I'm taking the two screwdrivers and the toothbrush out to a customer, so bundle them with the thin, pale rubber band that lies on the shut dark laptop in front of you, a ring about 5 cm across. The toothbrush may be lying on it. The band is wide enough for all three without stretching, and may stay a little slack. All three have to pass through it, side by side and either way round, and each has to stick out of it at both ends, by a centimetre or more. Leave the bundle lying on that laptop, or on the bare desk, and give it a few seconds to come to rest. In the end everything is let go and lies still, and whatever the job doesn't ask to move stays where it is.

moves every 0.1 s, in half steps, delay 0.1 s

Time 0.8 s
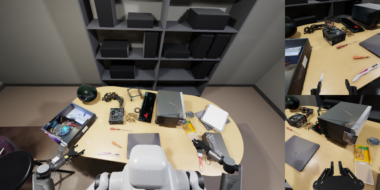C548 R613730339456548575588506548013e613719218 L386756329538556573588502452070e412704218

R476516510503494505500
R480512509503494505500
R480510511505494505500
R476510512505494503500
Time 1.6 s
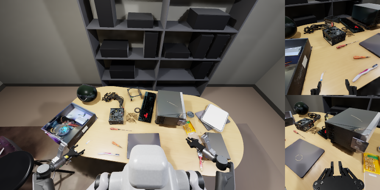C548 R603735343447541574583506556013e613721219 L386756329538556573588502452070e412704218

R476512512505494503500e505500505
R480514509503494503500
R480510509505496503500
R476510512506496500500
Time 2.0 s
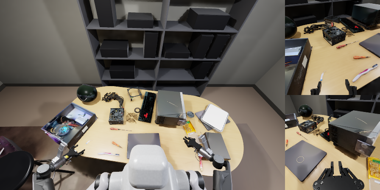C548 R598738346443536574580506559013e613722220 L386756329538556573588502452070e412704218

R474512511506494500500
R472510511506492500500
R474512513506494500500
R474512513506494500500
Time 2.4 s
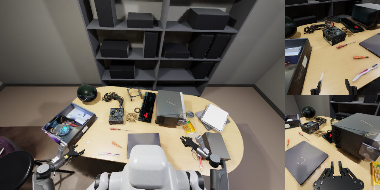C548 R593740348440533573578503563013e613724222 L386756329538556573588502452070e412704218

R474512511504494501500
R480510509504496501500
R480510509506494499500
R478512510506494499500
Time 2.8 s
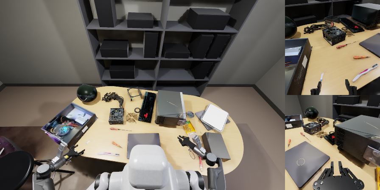C548 R589742349437531571575501566013e613725223 L386756329538556573588502452070e412704218

R474512511506494499500
R473512509503494497500
R473512509503494497500
R474510511506494499500
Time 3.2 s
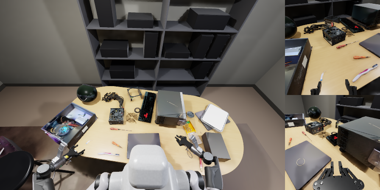C548 R583745351434529570572497569013e614727226 L386756329538556573588502452070e412704218

R474512511506494499500
R480510509505494497500
R479510507505494497500
R477512508505494495500
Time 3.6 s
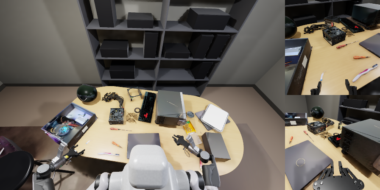C548 R579747353432528568569493572013e615728228 L386756329538556573588502452070e412704218

R473514507503494495500
R473512507505492495500
R473512507505492495500
R473512509504494493500
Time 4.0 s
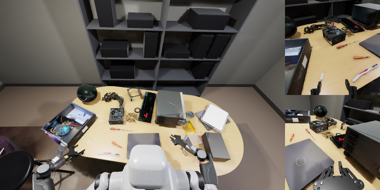C548 R574749354430529566565488575013e615729230 L386756329538556573588502452070e412704218

R473512507504494493500
R477508506503494497500
R478508503503494495500
R477512506504494491500
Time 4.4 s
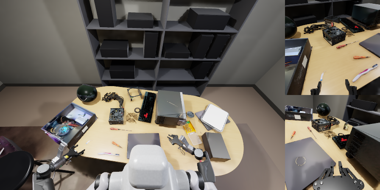C548 R569752355429531564562484577013e617730232 L386756329538556573588502452070e412704218

R472512505504492491500
R472512503504492491500
R472512505504492491500
R470510505502492491500
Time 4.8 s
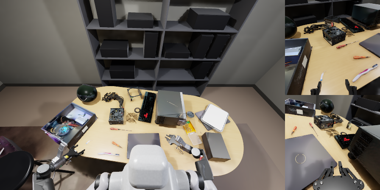C548 R564755355428534561557478579013e618730235 L386756329538556573588502452070e412704218

R480506503502494493500
R480508503502494493500
R478512501501492489500
R474512502501492487500
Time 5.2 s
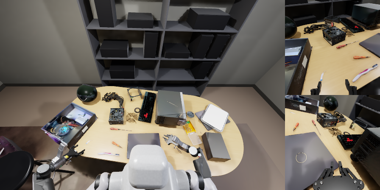C548 R560758356428538558552474582013e620730238 L386756329538556573588502452070e412704218

R472512503503492487500
R471512501503490487500
R482506501500494494500
R482506501500494492500
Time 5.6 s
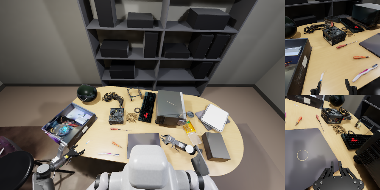C548 R555760356428544554545470584013e622730242 L386756329538556573588502452070e412704218

R477512500501492487500
R473512501502490485500
R473512501500492485500
R480506501499494490500
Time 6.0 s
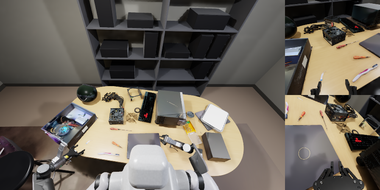C548 R550763356430551550537466586013e624730247 L386756329538556573588502452070e412704218

R479506499499492488500
R477512498500490484500
R472512497500488484500
R474512496499490486500
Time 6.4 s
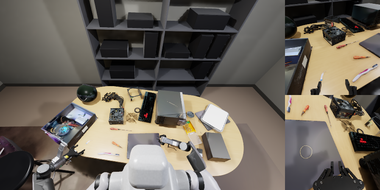C548 R547766355433558546529464589013e626730252 L386756329538556573588502452070e412704218

R476512496498490484500
R474512494497488480500
R474510496499488480500
R479504499500490485500
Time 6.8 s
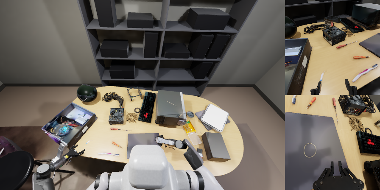C548 R542769354438568540518463591013e627731260 L386756329538556573588502452070e412704218

R479508497499490486500
R478512495496490483500
R474512494495488481500
R484504500499492488500
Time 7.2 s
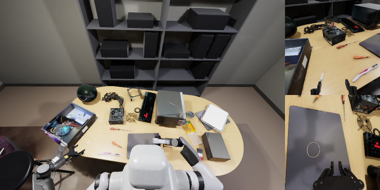C548 R538772352445576533507464593013e626731269 L386756329538556573588502452070e412704218

R482504501499492486500
R482514494495490481500
R474510494495486481500
R476510496495486479500
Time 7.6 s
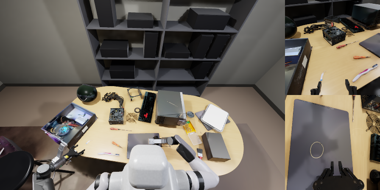C548 R535775351452584527496467594013e624732279 L386756329538556573588502452070e412704218

R474510496495486479500
R476508496495488481500e490478577
R478508495493490481500e491470581
R487508499495488479500
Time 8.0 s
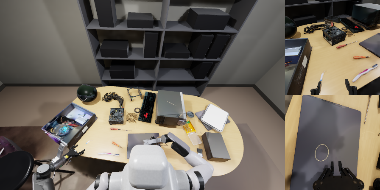C548 R531778348463591519484474595013e621731292 L386756329538556573588502452070e412704218

R483506498495488481500
R487502499497494488500
R487504499497494488500e490468550
R491508496495492487500e488462559
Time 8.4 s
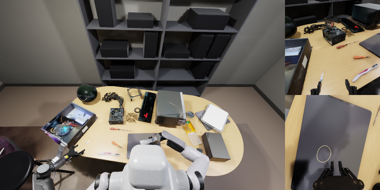C548 R528780346473596512475481595013e616726304 L386756329538556573588502452070e412704218

R493504504498490484500
R490504501497492486500
R489504499498494490500
R491504498498496490500e487466538
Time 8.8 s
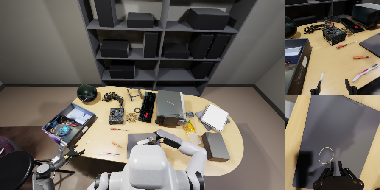C548 R526781346480598509469486594013e614722312 L386756329538556573588502452070e412704218

R493506498496496491500e486460543
R498502507499494490500
R495502503500496492500
R493502498498496492500
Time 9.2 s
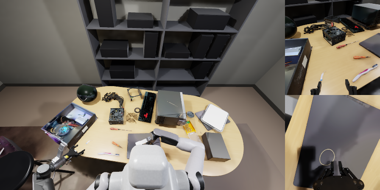C548 R525782345486599506466490593013e611717318 L386756329538556573588502452070e412704218

R495504497496496493500e485466531
R496504501498496492500e487460532
R501500510502496491500
R497500505
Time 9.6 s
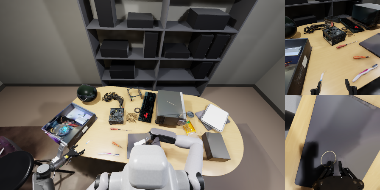C548 R524783345491600503463494593013e608712322 L386756329538556573588502452070e412704218

R498502499499498496500
R497502497497498495500e487468522
R496502499499498494500e484460527
R499500511502496493500
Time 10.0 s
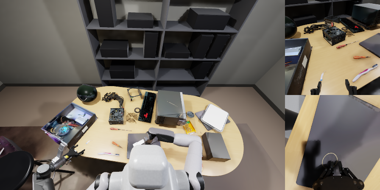C548 R523784344494600501462497592013e605709325 L386756329538556573588502452070e412704218

R497502503499496494500
R498502499499496494500
R498502499499496494500e481468521
R496502499499498494500e479462522
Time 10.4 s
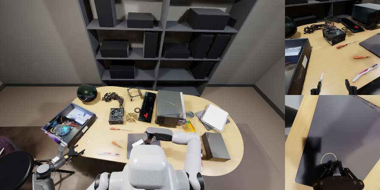C548 R523785342497600498459500591013e602705329 L386756329538556573588502452070e412704218

R501500510
R501500506
hold
hold
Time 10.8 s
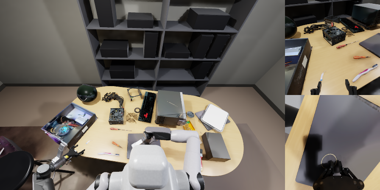C548 R523785343499600500459500591013e600702331 L386756329538556573588502452070e412704218

hold
R500504502
R500508502
R500510500
R499510496e494482508
R497510497e492476510
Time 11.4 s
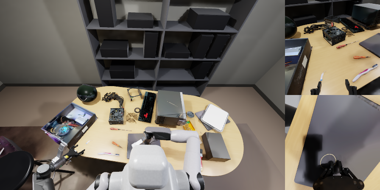C548 R522786343499600499459501591013e600702331 L386756329538556573588502452070e412704218

R501504506
R501504504
R500506502
R498508500
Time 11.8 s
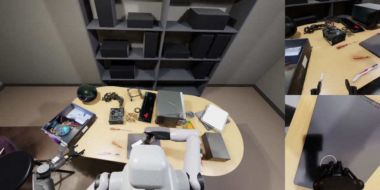C548 R523787344499600500459500591013e599699332 L386756329538556573588502452070e412704218

R500506498e495488505
R499506496e495486505
R501504504
R498504500
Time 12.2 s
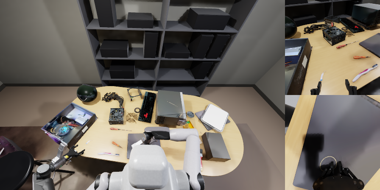C548 R522788344499600500459500591013e598698332 L386756329538556573588502452070e412704218

R500504500
R500504498
R500504498
R500506498
R500506498
R500504498e497492503
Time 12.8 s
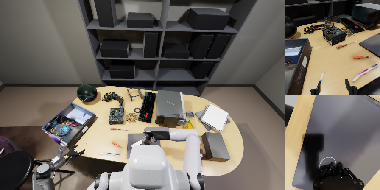C548 R522789344499600500459500591013e598698332 L386756329538556573588502452070e412704218

R500506498e497492503
R502506500
R502504500
R502504500
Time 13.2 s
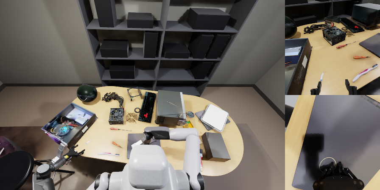C548 R522789344499600500459500591013e598697333 L386756329538556573588502452070e412704218

R502506500
R502506500
R502504500
R502504500
R502506500
R502506500
R502504500
R502504500
R502506500
R502506500
R502506500500500500495
R502506500500500500495
R502506500500500500495
R502504500500500500495
hold
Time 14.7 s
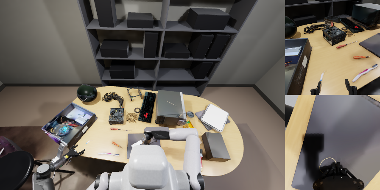C548 R522789344499600500459500591001e598697333 L386756329538556573588502452070e412704218

hold
hold
hold
R500500500500500500509
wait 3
R501490504
R501480510500502500500
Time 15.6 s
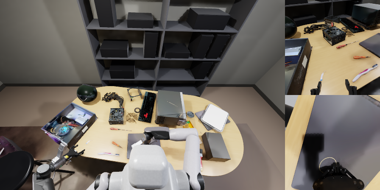C548 R522789344499600500459500591001e598697333 L386756329538556573588502452070e412704218

R500470515500504500500
R498478523500506500500
R497488530500508500500
R496494532500510500500
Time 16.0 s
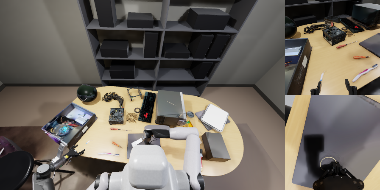C548 R523786348500600499463501593001e598695333 L386756329538556573588502452070e412704218

R493494531500508502500
R493496531500508502500
R494496526500508500500
R494496524500508500500e487488507
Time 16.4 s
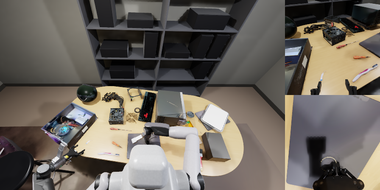C548 R523786354499600500468500595001e596695334 L386756329538556573588502452070e412704218

R494496526500508500500e487488507
R496496534502508500500
R496496532500508500500
R495496528499508502500
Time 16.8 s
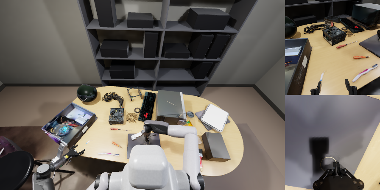C548 R522786361500600500475500597001e594694335 L386756329538556573588502452070e412704218

R495494528499508502500
R494496526500508500500
R492496527500508500500
R492496527500508500500
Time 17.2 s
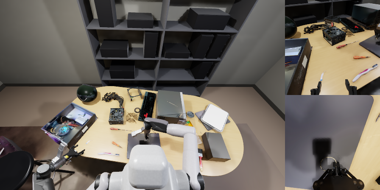C548 R522786366500600500480500598001e592694335 L386756329538556573588502452070e412704218

R495496528499508502500
R492496527499508502500
R494498526500508500500
R493498512
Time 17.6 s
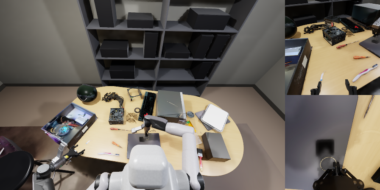C548 R522786372500600500486500599001e589694336 L386756329538556573588502452070e412704218

R494498510499504502500
R493498514499506502500e487488505
R494496518498506500500e485486506
R498494523502504500500
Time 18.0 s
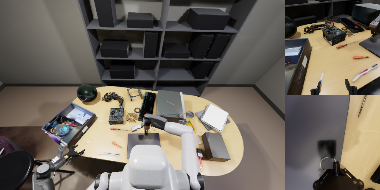C548 R521787374499600499489501599001e587694336 L386756329538556573588502452070e412704218

R497494519502504500500
R494496516500504500500
R493496512
R494496510500504502500
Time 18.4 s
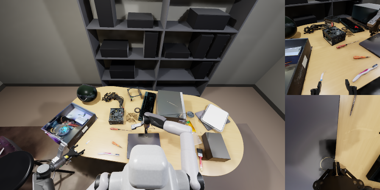C548 R521786378500600500493500600001e585694337 L386756329538556573588502452070e412704218

R496498507
R496498507499504502500
R496498507
R493496504e490490502
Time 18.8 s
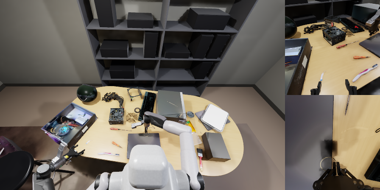C548 R522787380499600500495500600001e584694337 L386756329538556573588502452070e412704218

R492500500e490490502
R497500505
R497500503
R497502503
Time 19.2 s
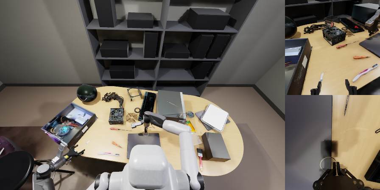C548 R521787380499600500495500600001e583693337 L386756329538556573588502452070e412704218

R496504501
R496504499500502500500
R496504499
R496504499
